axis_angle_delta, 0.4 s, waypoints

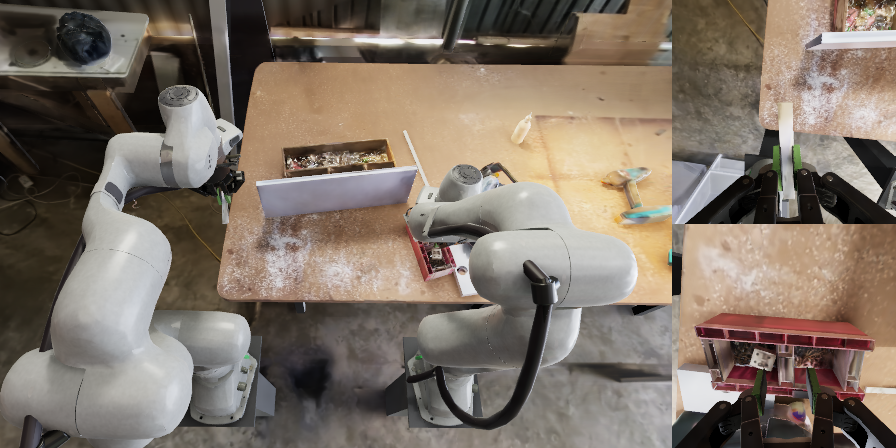R 362 -305 96, 0 0 -100, 94 35 0, 46. L 345 276 345, 0 0 -100, 16 -99 0, 13. Camera -186 10 1229, 46 -1 -89, 1 -100 2

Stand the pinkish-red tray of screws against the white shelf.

right position: 0.0 0.0 -2.0; rotation: -0.05 0.55 -0.83 0.1; gripper: 4.6
left position: 0.0 0.0 0.0; rotation: -0.03 1.00 -0.06 0.4; gripper: 0.0
